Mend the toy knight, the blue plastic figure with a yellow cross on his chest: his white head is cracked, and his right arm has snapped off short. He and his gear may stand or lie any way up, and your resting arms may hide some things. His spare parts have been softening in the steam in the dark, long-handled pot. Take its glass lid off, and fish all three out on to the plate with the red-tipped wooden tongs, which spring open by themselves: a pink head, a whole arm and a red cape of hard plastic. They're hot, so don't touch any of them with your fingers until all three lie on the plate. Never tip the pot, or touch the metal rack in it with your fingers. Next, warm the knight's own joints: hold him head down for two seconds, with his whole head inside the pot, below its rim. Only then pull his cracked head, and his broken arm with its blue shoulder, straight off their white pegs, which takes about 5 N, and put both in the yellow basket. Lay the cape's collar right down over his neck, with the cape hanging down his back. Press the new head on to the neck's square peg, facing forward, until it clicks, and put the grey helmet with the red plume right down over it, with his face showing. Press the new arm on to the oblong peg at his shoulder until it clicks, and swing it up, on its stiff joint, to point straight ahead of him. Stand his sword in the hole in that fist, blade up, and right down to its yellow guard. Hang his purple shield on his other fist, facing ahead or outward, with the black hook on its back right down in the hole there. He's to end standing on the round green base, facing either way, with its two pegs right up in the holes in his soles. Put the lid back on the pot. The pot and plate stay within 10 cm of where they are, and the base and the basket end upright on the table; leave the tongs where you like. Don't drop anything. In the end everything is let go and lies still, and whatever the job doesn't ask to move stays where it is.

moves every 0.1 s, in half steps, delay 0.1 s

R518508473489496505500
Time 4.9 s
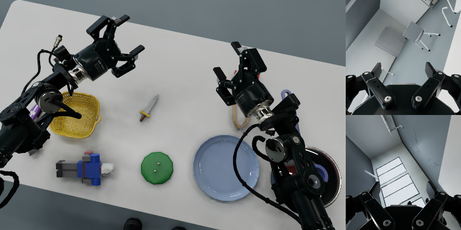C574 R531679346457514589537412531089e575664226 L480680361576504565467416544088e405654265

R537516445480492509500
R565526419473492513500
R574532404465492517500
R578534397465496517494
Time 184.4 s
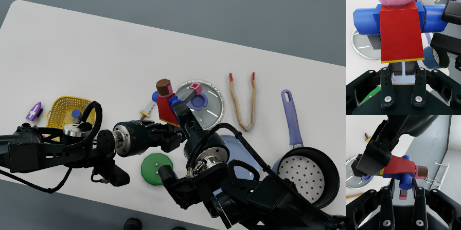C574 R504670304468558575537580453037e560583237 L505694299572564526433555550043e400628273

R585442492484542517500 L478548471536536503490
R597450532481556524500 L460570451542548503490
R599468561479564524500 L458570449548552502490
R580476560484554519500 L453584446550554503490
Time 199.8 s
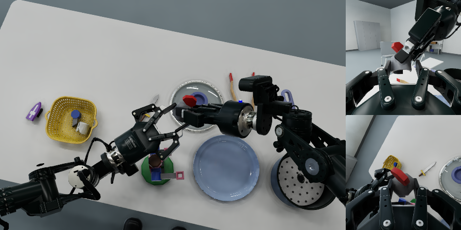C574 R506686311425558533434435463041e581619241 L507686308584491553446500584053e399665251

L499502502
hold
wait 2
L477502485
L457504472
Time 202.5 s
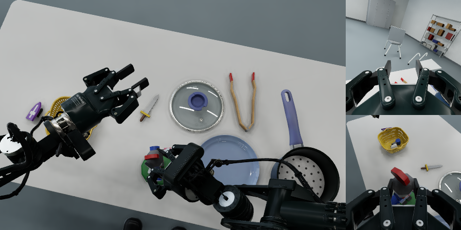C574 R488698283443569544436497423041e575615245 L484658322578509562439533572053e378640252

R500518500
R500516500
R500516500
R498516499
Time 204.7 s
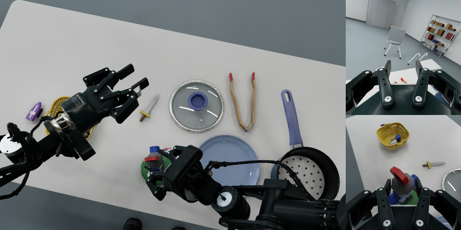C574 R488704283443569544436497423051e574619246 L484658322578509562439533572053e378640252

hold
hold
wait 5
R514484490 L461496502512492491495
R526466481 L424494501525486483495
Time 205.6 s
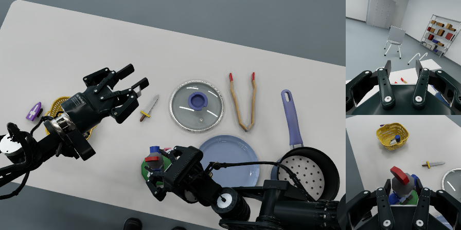C574 R488703282443569545436496423052e574618246 L483657322578506563439533572053e377640251

R534460479 L386524491531478492490
R534462481 L367542483535472505493
R522478488 L363562476529468517491
R508490498 L363568476526464522494
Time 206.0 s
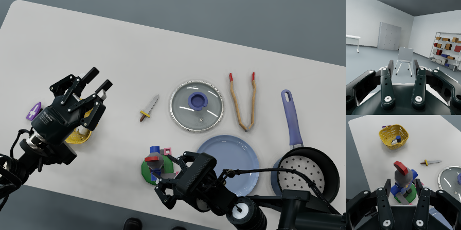C574 R493696278443569545436497423052e580613241 L461659320567486573429516568043e371641240

L369574475521464525492
L371578474518464528494
L374580475513462534492
L376582477509460535495e500534423
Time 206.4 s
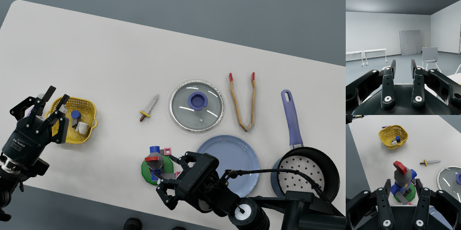C574 R494696278443569545436497423052e581612241 L435672316550483585413489549033e367641229

L382590477502458539492e506540420
L380602478494454541494
L394608481487458545495
L405612486479458547500
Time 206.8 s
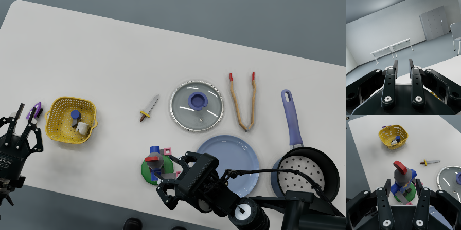C574 R494696278443569545436497423052e581612241 L412689312527493596411461522025e369648216

L421624492468460550500
L437632496459462550500
L465632507452470552500
L486632516443476550500
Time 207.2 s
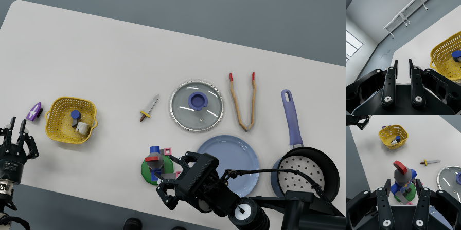C574 R494696278443569545436497423052e581612241 L396715311497523597428432514023e375657210

L507602519452486537500e556562531
L518574520465492526500e558556524
L510544508482494509500
L510514506
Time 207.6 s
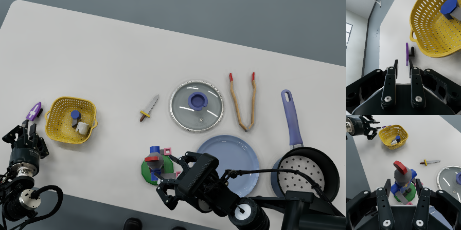C574 R494696278443569545436497423052e581612241 L395734314478548585445422529023e383667215

L502504499
L501502498
L501502498
L501502498
L502502499
hold
L498514515
L494526533
L496522532
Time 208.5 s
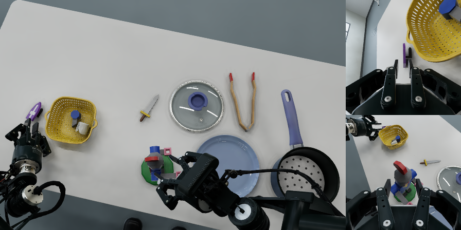C574 R494696278443569545436497423052e581612241 L395736316478549584444423530023e385669217

L500514525e524518506
L500512516e524518498
L497512511
L500506506
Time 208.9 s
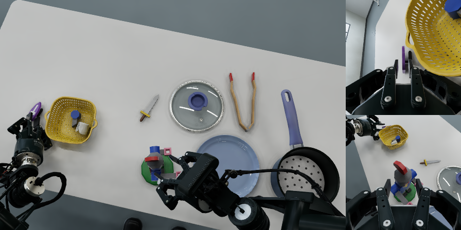C574 R494696278443569545436497423052e581612241 L394739321478549585445423530023e389672219

L501500504
hold
hold
hold
L500500500501500502476
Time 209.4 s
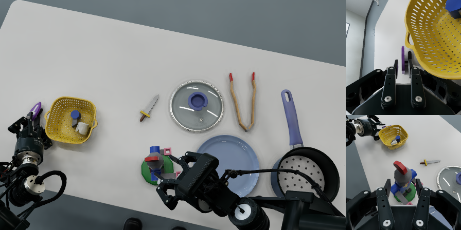C574 R494696278443569545436497423052e581612241 L394740322478549584444423530023e389672220

L500500500501500502476
L500500500500500500487
L500500500500500500494
L500500500500500500494
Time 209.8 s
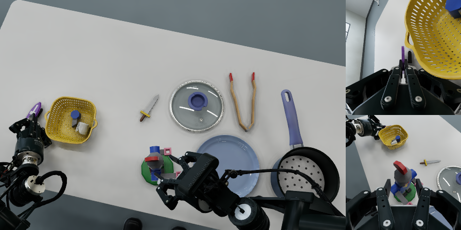C574 R494696278443569545436497423052e581612241 L394740322478549585445422530006e389672220

L500500500500500500494
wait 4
L502470499
L504440501
L525406502506510492494
L547390498511518487494
L566386493516524483494e463466462
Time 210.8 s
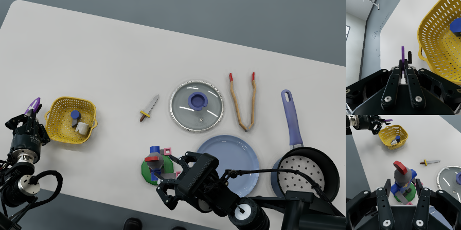C574 R494696278443569545436497423052e581612241 L399726322484547587443424531006e384668217

L579390494517528479494e470470466
L593402492520530474494
L599410492522534474494
L607418490521536472494
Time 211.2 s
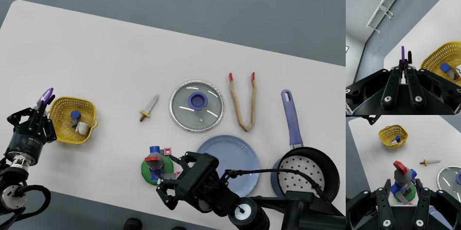C574 R494696278443569545436497423052e581612241 L417705321510535593437430533006e378662211

L608416492521536472494
L606450472516548490494
L606482454511558510494
L576534436504568530494
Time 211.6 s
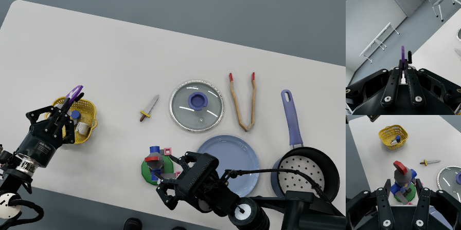C574 R494696278443569545436497423052e581612241 L439692317542520588440433544006e375658212

L552564430504576540494
L521602432503572545494
L508616438504568540494
L505624447503560534494
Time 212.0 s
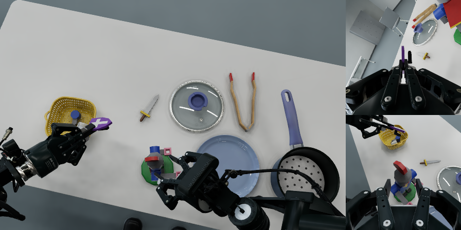C574 R494696278443569545436497423052e581612241 L450706302575534557489422561006e371651220

L508622459501552529494
L513596470501536518494
L514570482501524512494
L510534491502512506494
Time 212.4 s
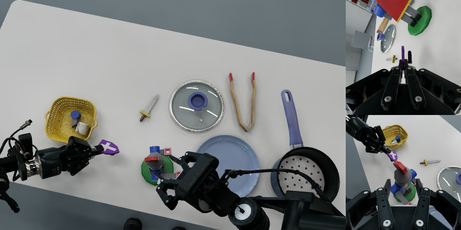C574 R494696278443569545436497423052e581612241 L451729293582548531524422558006e375656229

L506510500
hold
hold
hold
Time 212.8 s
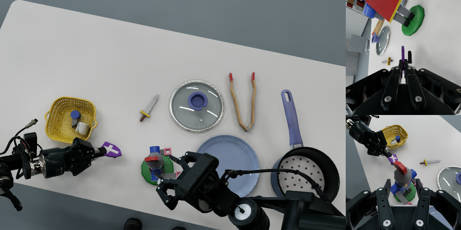C574 R494696278443569545436497423052e581612241 L452731293582549529527422557006e377658230

hold
L501512498501498504494
L501522498502496506494
L501524496502496506494
L501520498
L499518498499498504494
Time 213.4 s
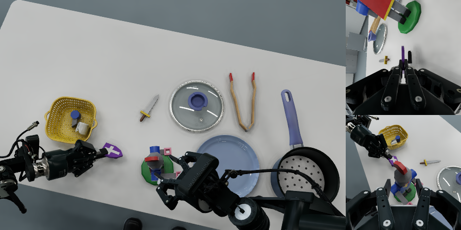C574 R494696278443569545436497423052e581612241 L452735293580552531528422556006e378659230

L499516498
L499514498
L500516500501498502494
L502512499
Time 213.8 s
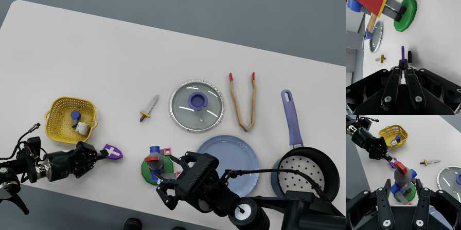C574 R494696278443569545436497423052e581612241 L452738292579553531529423557006e379661230

L500506500
hold
hold
hold
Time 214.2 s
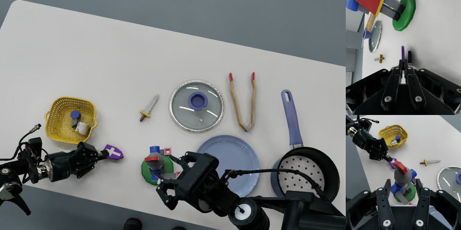C574 R494696278443569545436497423052e581612241 L452739292578553532529423557006e380661229

hold
L500502500500500500514
L500502500500500500514
L500500500500500500512
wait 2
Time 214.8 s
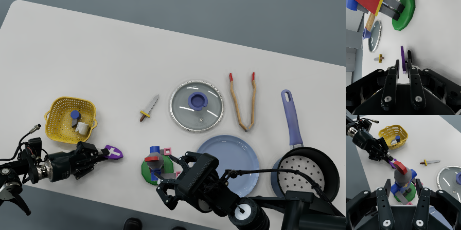C574 R494696278443569545436497423052e581612241 L452740292578554532529423557019e379661229

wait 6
L482490494
L465478486
L455468479503492505500
L456464472504484509500
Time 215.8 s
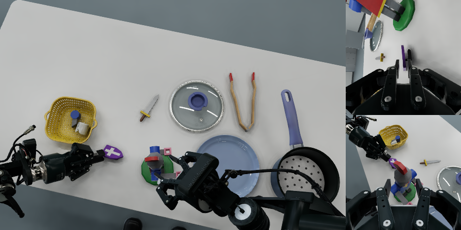C574 R494696278443569545436497423052e581612241 L448736291578553533529423557019e377658227

L489478466507472517500
L508492475507474517500
L535492468507470517500
L525494483506472515500
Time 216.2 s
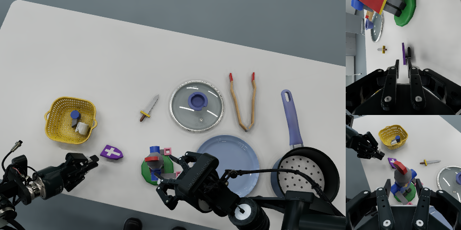C574 R494696278443569545436497423052e581612241 L445732286563560549528423557019e372654218

L542498479504474509500
L539510492507468517500
L539506490504480507500
L525498493
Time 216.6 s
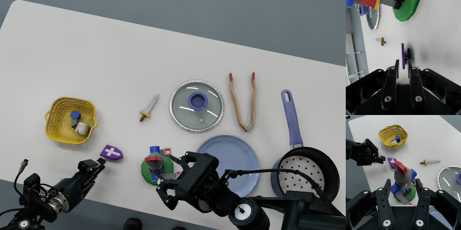C574 R494696278443569545436497423052e581612241 L451733284545563563525423559019e377661211

hold
hold
hold
L509516510498502499500
L516530523495502495500
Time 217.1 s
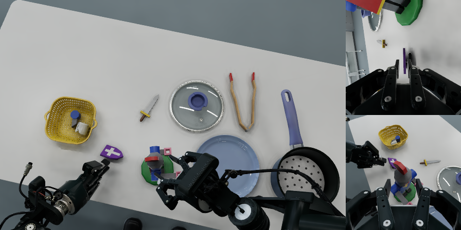C574 R494696278443569545436497423052e581612241 L453733284545563564524423559019e379663211

L519526524
L514518521
L510512516
L509510512
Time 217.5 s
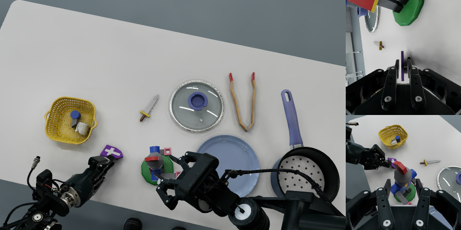C574 R494696278443569545436497423052e581612241 L456738288546563563523424560019e382666214

L508506506
L504504501
hold
hold
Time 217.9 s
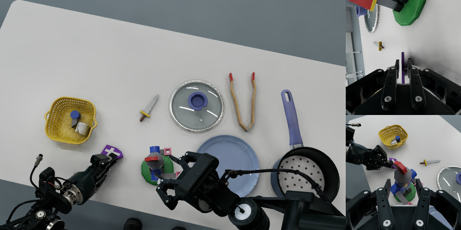C574 R494696278443569545436497423052e581612241 L457739289546563563523423560019e383667215

hold
L502500499499502498480
L502500499499502498480
L499500502500500500490
L496500501501500502495
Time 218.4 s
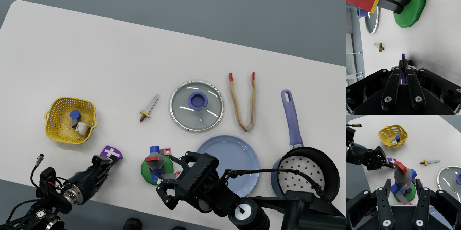C574 R494696278443569545436497423052e581612241 L457739289547563562522423560005e383667215

L496500501501500502495
L498500499500500500495
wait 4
R518492512514490523500 L502470501502502499495
R535484524531480548500 L505438505502504501495
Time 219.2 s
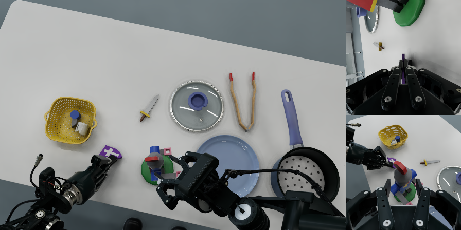C574 R493694278439565545438497421052e582614239 L457738289547563562523424560005e383667216

R568500538529488554510 L532422529522534513495
R572508545524494554510 L558422549542562524495
R571508551503524545510 L571424556546574527495
R563506552480550541505e528570449 L573426551544576528495
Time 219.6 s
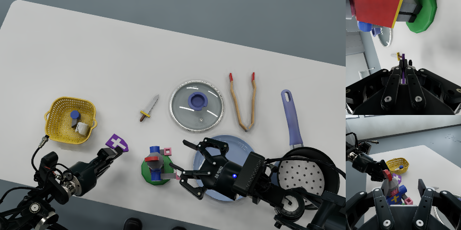C574 R504691287418528550446491416061e592626230 L465724294558558557546419536005e379661226

R551484544474556542500e530558440 L574430545545576529495
R553478538472556544500 L577432540545574529495
R544474528477548539500 L575436532546572531495
R535472524483540536500 L575438526548572533495
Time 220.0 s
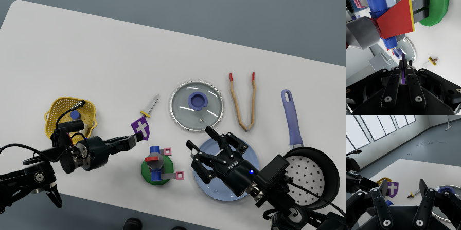C574 R515687297436516575426459446065e596636221 L480712301572558538567429480005e382654245

R518484512491520521500e508530467 L572442520550568534495
R504496501497506505500e506530467 L569444517553566536495
R505508497 L560446515557560537495
R501504496 L554446515562556538495
